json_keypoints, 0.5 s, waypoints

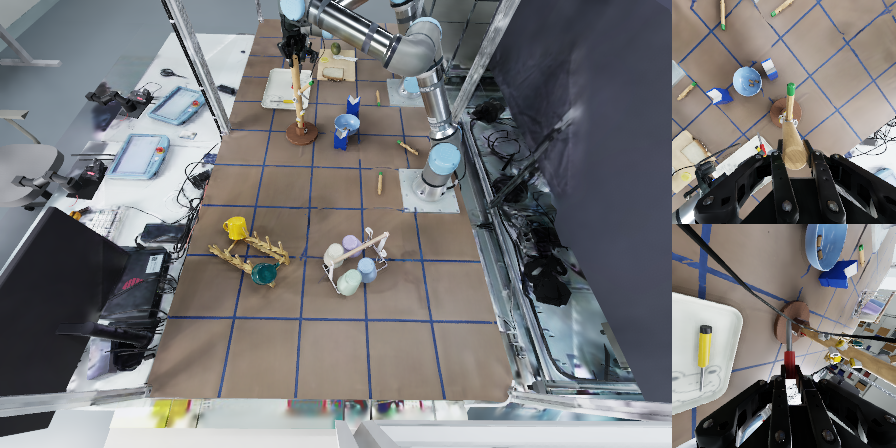R 654 -155 173, 16 70 -70, -33 71 62, 18. L 617 16 382, 0 1 -100, 64 77 1, 35. Camera 447 1137 1015, -2 -49 -87, -100 -1 3
{"right": {"points": [634.6, -238.4, 257.2, 660.7, -168.5, 161.3, 648.0, -141.5, 185.1]}, "left": {"points": [616.5, 14.2, 502.5, 634.3, 36.9, 382.8, 598.9, -5.2, 382.2]}}

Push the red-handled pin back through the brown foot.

{"right": {"points": [688.6, -185.5, 120.8, 712.3, -88.1, 54.1, 717.3, -79.4, 71.8]}, "left": {"points": [616.5, 14.1, 502.5, 623.0, 23.6, 382.6, 610.1, 8.3, 382.4]}}
